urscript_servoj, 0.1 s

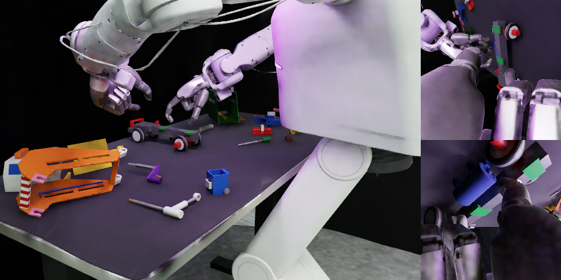R joints 86 -29 -21 76 -76 -5 -19, 530 -44 70, 0 37 -93, -100 1 1, 64, tips -47 -58 203, -44 -132 202, -18 -75 99, 1 -78 91, 19 -87 80. L joints 82 -65 1 86 -44 32 -16, 460 210 172, -31 -75 -58, 79 14 -60, 31, tips -44 76 197, -42 115 198, -17 75 101, 3 76 93, 21 82 84. Camera -227 922 338, 54 -80 -26, -83 -56 0
servoj([1.5061, -0.5145, -0.3702, 1.3351, -1.3294, -0.0804, -0.3247]) # right
rq_move(82) # right
set_thumb([-0.047, -0.058, 0.203]) # right
set_index([-0.044, -0.132, 0.202]) # right
set_middle([-0.018, -0.075, 0.099]) # right
set_ring([0.001, -0.078, 0.091]) # right
set_little([0.019, -0.087, 0.080]) # right
servoj([1.4291, -1.1327, 0.0113, 1.5047, -0.7603, 0.5636, -0.2753]) # left
rq_move(171) # left
set_thumb([-0.044, 0.076, 0.197]) # left
set_index([-0.042, 0.115, 0.198]) # left
set_middle([-0.017, 0.075, 0.101]) # left
set_ring([0.003, 0.076, 0.093]) # left
set_little([0.021, 0.082, 0.084]) # left

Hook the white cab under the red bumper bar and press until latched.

servoj([1.5241, -0.5423, -0.3613, 1.3604, -1.3136, -0.0621, -0.3144]) # right
rq_move(75) # right
set_index([-0.044, -0.131, 0.201]) # right
servoj([1.4345, -1.1331, 0.0097, 1.4805, -0.7892, 0.5682, -0.2709]) # left
rq_move(163) # left
